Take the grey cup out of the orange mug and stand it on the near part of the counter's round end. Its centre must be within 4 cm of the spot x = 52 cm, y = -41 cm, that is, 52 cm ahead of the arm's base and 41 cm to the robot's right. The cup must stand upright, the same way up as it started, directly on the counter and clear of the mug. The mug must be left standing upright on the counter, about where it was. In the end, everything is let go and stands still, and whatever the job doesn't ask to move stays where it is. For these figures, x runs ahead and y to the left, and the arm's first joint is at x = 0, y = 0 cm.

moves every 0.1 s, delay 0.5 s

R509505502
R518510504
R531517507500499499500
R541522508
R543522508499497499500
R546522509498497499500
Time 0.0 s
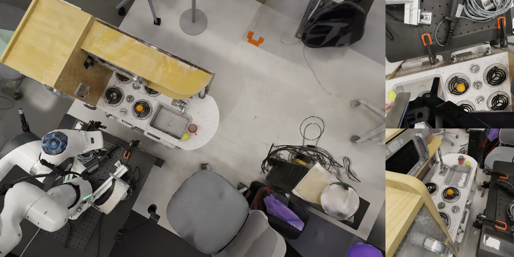C585 R392750258489599503421490560088e327662162

R549522509498497499500
R552522510498497498500
R543517507498497499500
R543518507498497499500
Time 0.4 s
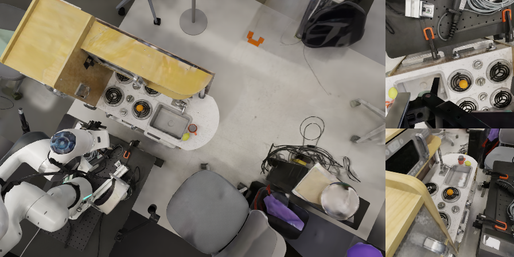C585 R398755260490599504421489560088e331660166

R545519507498497499500
R549521509498497498500
R540517507498497499500
R541519508499497499500
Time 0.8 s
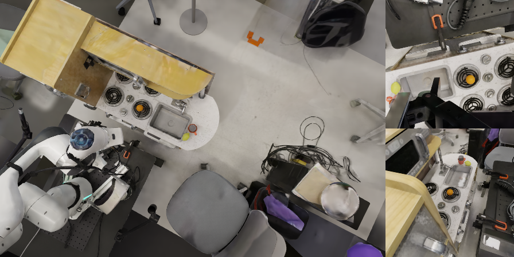C585 R409762263491599504420490559088e338656176

R543520509499497499500
R546523510
R538518509
R539521509500498500500
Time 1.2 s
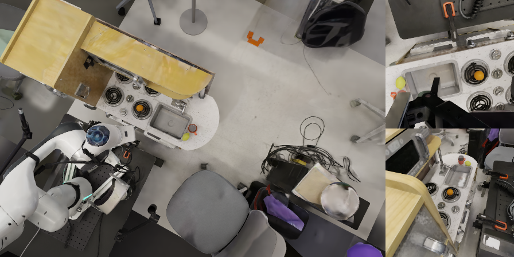C585 R419768265492600503419492558088e346654185

R541522511
R545525511500497499500
R538520509
R539523509
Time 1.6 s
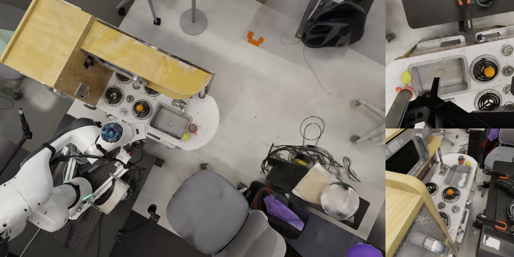C585 R429774267493600502418493557088e353654195

R541524511
R545527512501497499500
R538522509
R539524509
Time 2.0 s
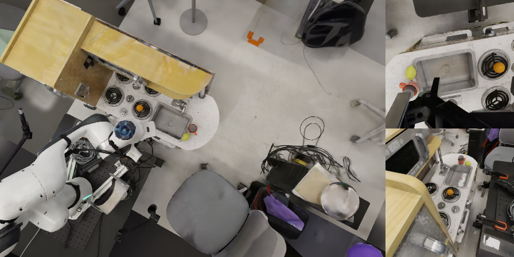C585 R438780269494600501417494556088e360656204

R540526510
R543528512500497499500
R537523510
R537526511
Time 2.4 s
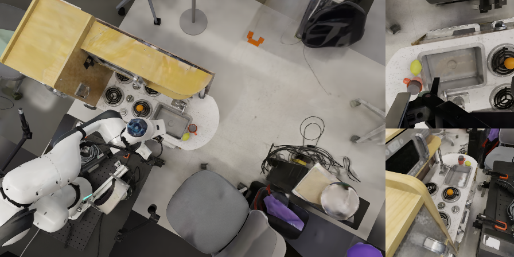C585 R447787272495600501417495555088e366659213

R538528513
R541531514502497500500
R535525512502497500500
R535528512501497500500
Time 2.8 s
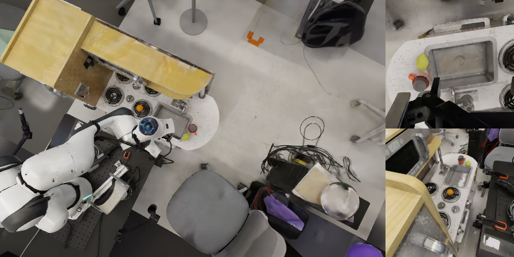C585 R457794273496600500416496554088e373664221

R536530512501497499500
R539533514502497499500
R533527513502498500500
R534530512502498500500
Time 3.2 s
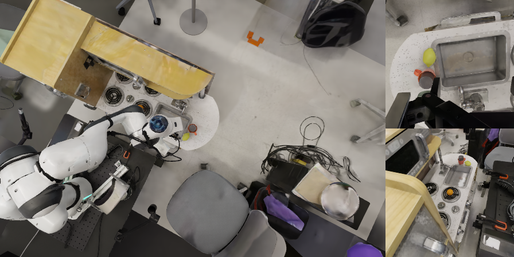C585 R465802275496600499415497553088e380670228

R535532513502498500500
R537536514502497499500
R531530512502497500500
R531533512502497500500
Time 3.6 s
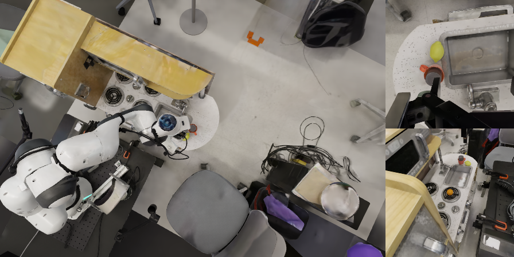C585 R474810277497600499414498552088e387678233

R532534513503497500500
R532534513503498499500
R530531512503498499500
R526528511502498499500
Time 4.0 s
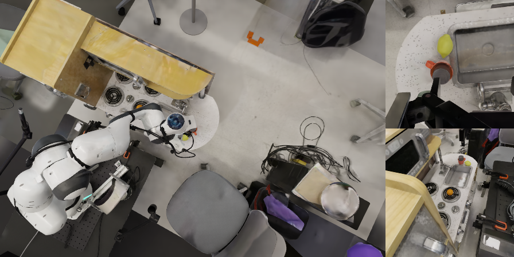C585 R481818278498600498414499551088e393686237

R522524510503498500500
R519520510503498500500
R517517509503498500500
R515513508503498500500
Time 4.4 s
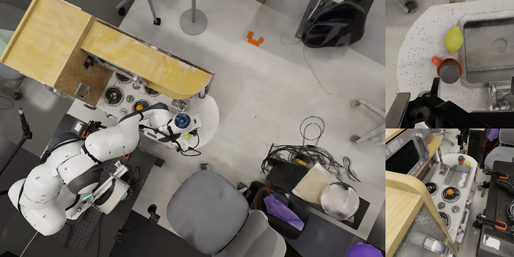C585 R488828280499600498413500550088e399696240

R513511507503498500500
R511510507503498501500
R511510507503498501500
R510510506503498501500
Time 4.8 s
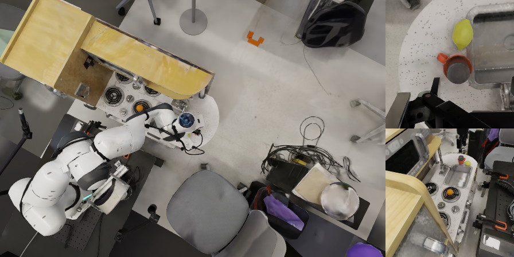C585 R493835281500600498413501549088e403703241

R509508505
R507506505
R505503505
R504502505
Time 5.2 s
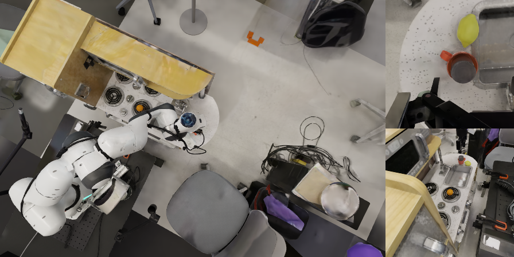C585 R495837282500600498413501549088e404707241

R503501504
R503501504
R503501503
R502501501
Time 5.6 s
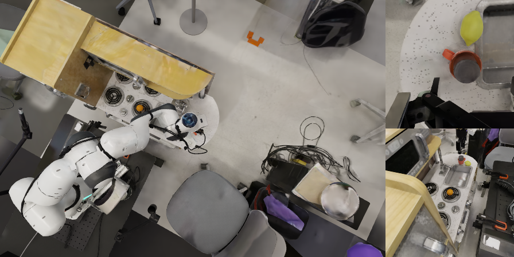C585 R497840282501600498412502548088e406709241

hold
hold
R498500501
R498499501
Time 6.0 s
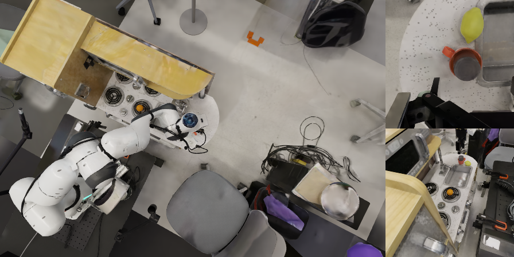C585 R497840283501600499412501548088e406710241

hold
hold
hold
R500507499
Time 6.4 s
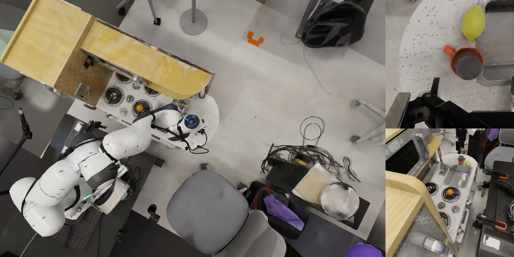C585 R498840283500600501412499547088e407711240

R502515499
R502526499
R503535500
R504536500
R506533502
R508524503
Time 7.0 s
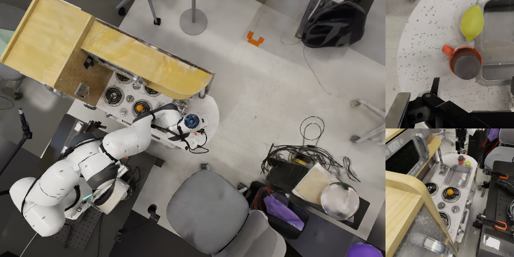C585 R498840284499600501412499547088e407711240

R509517503501501497500
R508510503501501497500
R508506503501501497500
R507504503501501498500
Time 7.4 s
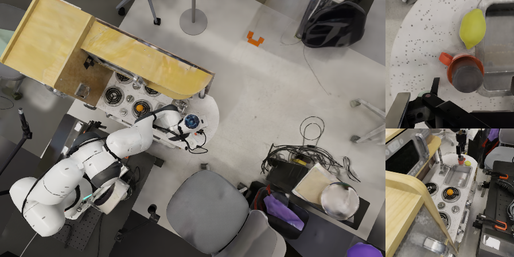C585 R496849283497600499412498547088e408717241

R506503502501502498500
R506503502501502498460
R505503501501502498460
R504502501501502498460
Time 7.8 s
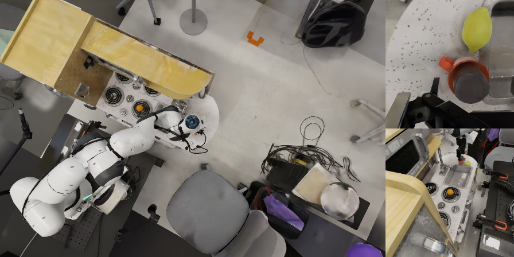C585 R496854283498600499411498546088e409722242

R504502501501502498460
R503502501501501499460
R501501501500501499460
R501500501500501499460
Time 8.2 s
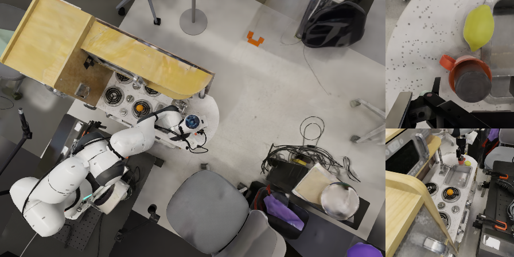C585 R497854283498600499411499546081e409722242

R500500500500501500463
R499500500500500500463
R499500500500500500463
hold
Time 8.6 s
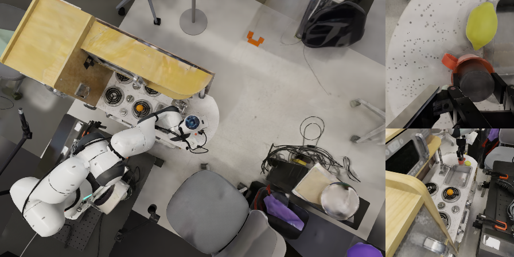C585 R498855283499600500412499547041e410723241

hold
hold
hold
R496498497
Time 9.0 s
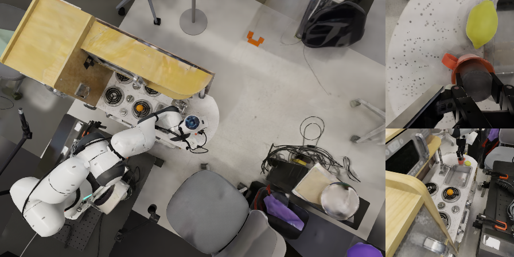C585 R498855284500600500412499548038e410723241

R493495495
R491489494
R489482493
R488472492
R487462492
R486453493
R485447492
R484458492498498502490
R483471490497498502490
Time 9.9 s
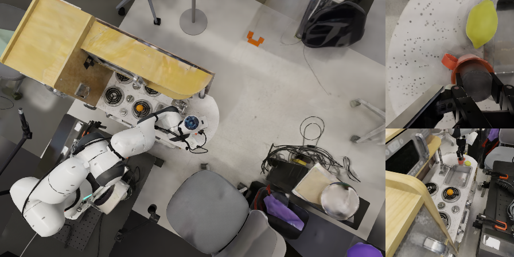C585 R498854284500600501412500548038e409722241

R483483489497498502490
R485491488497498502490
R487493489497498502490
R490492490497498502490
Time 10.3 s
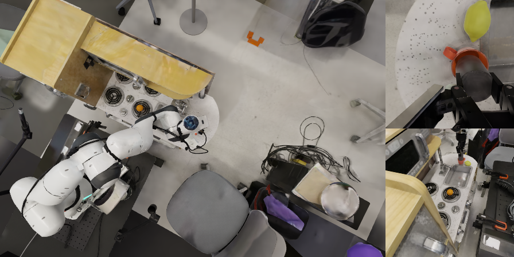C585 R499845284502600502413500549038e408715240

R492491492497498501490
R494491494
R496494496
R497497498
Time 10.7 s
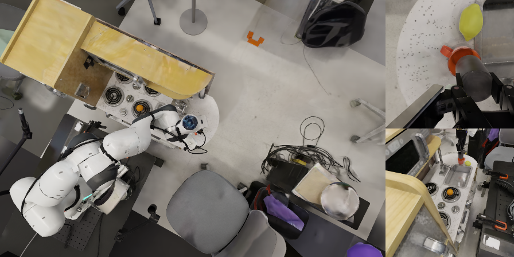C585 R497841284501600502413500549038e407710240

hold
R501503500
R502503500
R503503501
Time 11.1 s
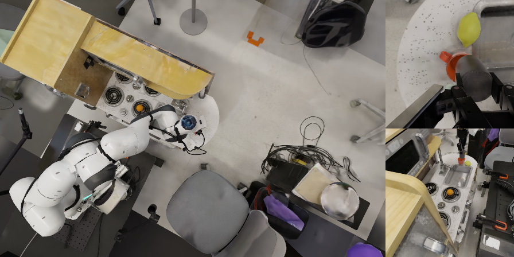C585 R495839282500600500412500548038e406707240

R503502501
R503502502
R503502502
R503502502
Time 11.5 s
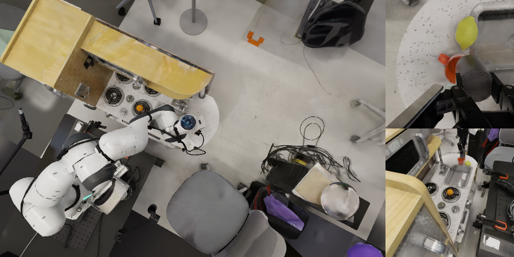C585 R494838281500600499412500548038e405706240

R503502502
R503502502
R503502502
R503502502
R502502501
R502502501
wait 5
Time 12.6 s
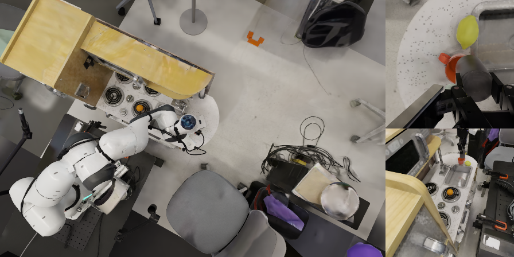C585 R494839281500600499412500547038e405707240

R500499492
R501499485
R502499472
R502499462
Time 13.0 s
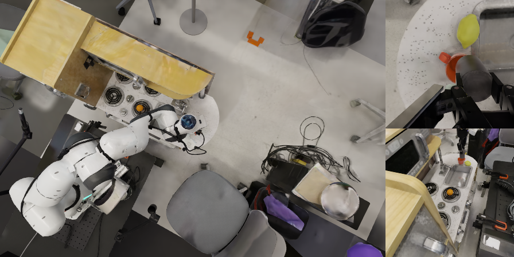C585 R495839282500600499412500547038e405707240

R501500454
R499500450
R496497463
R494506472
R492513481
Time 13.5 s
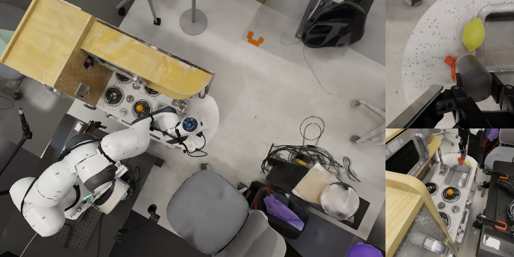C585 R496839279500600499412500548038e406707239

R491515489
R492520495
R493521500503500499490
R495521503503500499490
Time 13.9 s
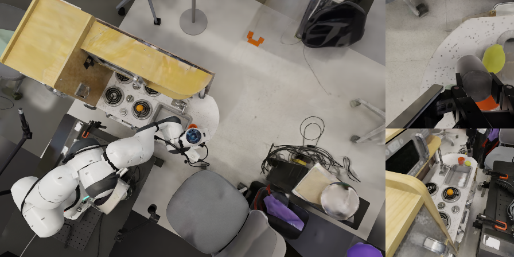C585 R499842264499600498412500548038e409707234

R497518504503500498490
R499515505503500498490
R501512505503501498490
R502511506503501498490
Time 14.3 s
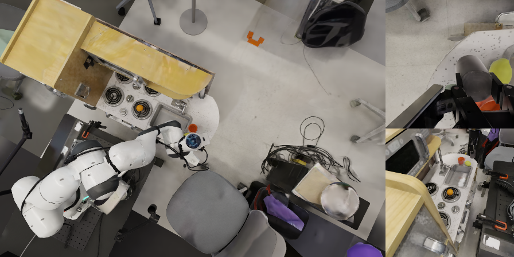C585 R498846259498600497412500547038e411708233

R503510506503501498490
R503508506503501498490
R502508506503501498490
R502508506503501498490
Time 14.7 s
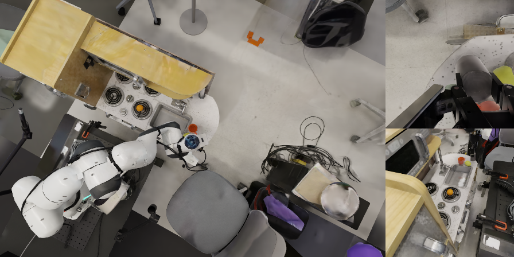C585 R497852258498600497412500547038e412711233

R502506506503501498490
R502504506503501498490
R502503506503501498490
R502502506503501498490
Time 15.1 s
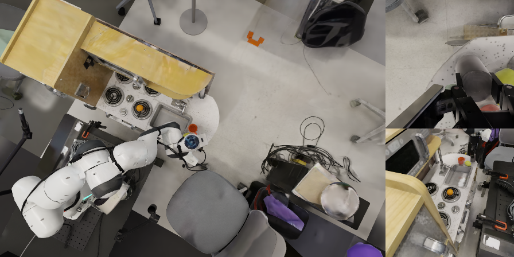C585 R497854258498600497412500547038e412713233

R502502506503501499490
R502502506503501499490
R501502505503501499490
R501502503
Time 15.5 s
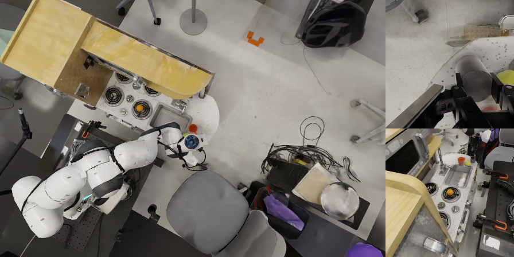C585 R497855258498600497412500547038e412714233

hold
hold
R498501500
R498501500
R498501500
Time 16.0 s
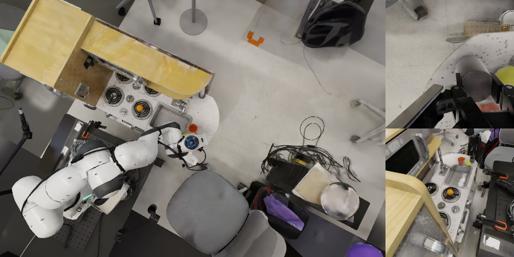C585 R497856259499600499412500548038e413714233

R498501500
R498501500
R498501499
R498501499
R498501499
R498501499
R498501499500500500540
R498501499500500500540
R498501499500500500540
R499499499499500500540
R501496499500500500532
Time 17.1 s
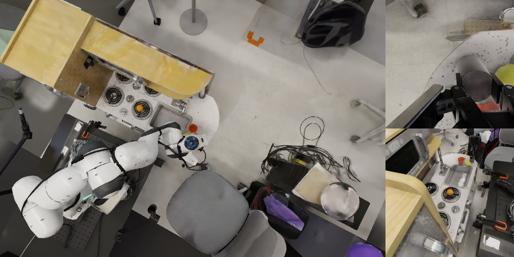C585 R498856260500600500412500548038e413714233

R502493500500500500523
R502493500500500500513
R502493500
R502494499
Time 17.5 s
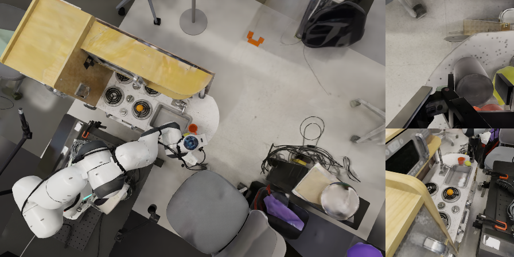C585 R497857260499600500412499548061e413715233

R501495499
R500497498
R498499498
R497500498
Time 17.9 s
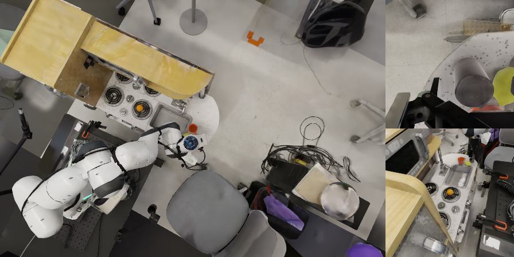C585 R497857260500600500412500548089e413715233

R497500498
R497500499
R495490498
R492480497
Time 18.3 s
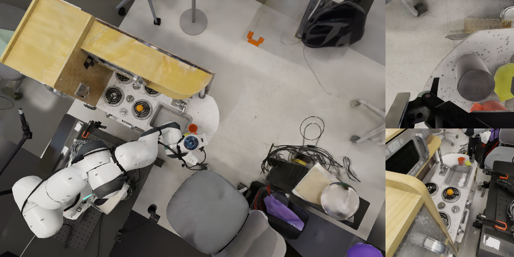C585 R498856260500600501412500548089e413714233

R491460496
R490444496
R491433496
R491429497
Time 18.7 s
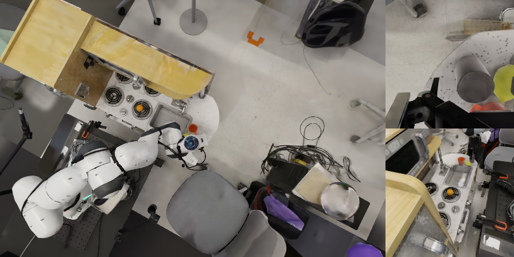C585 R497856260500600500412500548089e413714233

R490440497
R490453497
R491474497
R493490496
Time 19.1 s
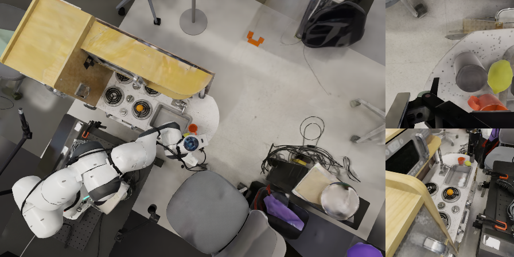C585 R497847259500600501412499548089e411707231

R495499497497500499500
R497503497497500499500
R499502498497500499500
R501501499497500498500
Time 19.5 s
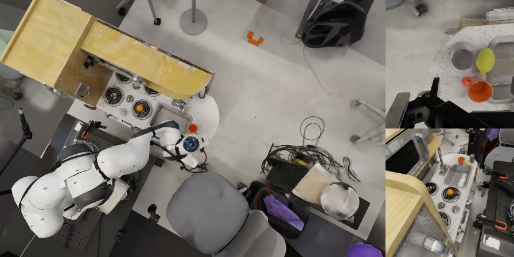C585 R496829259499600502412498548089e406694229

hold
hold
hold
R502501500
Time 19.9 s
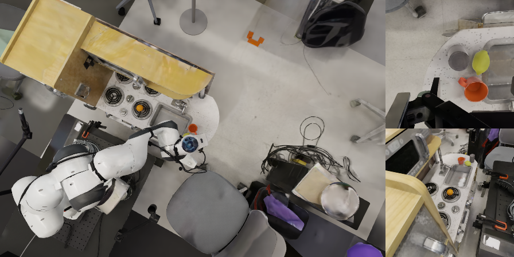C585 R495827259498600502412497548089e404692228

R502501500
hold
hold
hold
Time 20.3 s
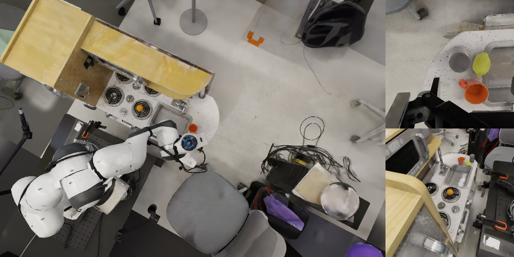C585 R494827259499600500412499547089e404692229

hold
hold
hold
hold
